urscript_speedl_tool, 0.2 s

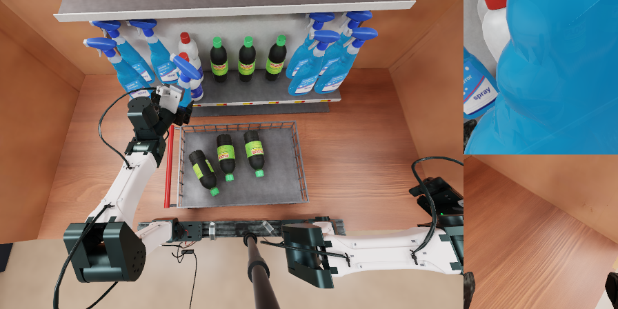R 530 478 42, 62 58 52, 64 1 -77, 93. L -184 540 376, 28 33 90, 90 25 -37, 85. Camera 792, -1 95 30, 100 1 0

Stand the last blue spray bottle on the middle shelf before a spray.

speedl(in_tool([0.000, 0.000, 0.000, 0.00, 0.00, 0.00]), a=5) # right
rq_move(0) # right
speedl(in_tool([-0.014, -0.124, 0.000, 0.40, 0.15, -0.62]), a=5) # left
rq_move(133) # left
